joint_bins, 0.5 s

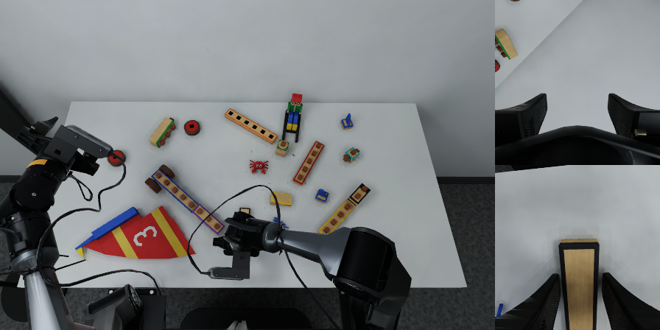R joints 66 112 -67 -1 50 -112, 147 20 19, 0 -1 -100, 5 100 -1, 39. L joints 29 60 -54 -38 33 86, 332 378 317, 87 12 -47, 24 73 64, 72. Camera -4 14 884, 42 -1 -91, 1 -100 1

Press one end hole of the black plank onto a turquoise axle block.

118 106 128 128 149 128 42 128 128 128 128 128 128 186
